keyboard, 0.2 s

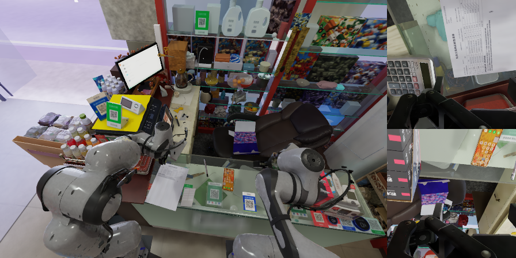R 356 736 399, 1 90 44, -100 -1 3, 89. L -159 941 562, -5 100 7, -44 5 -90, 88. Camera 1117, 1 76 65, 100 -1 0

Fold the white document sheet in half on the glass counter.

L> d7 f8 w5 k1 q2 l1
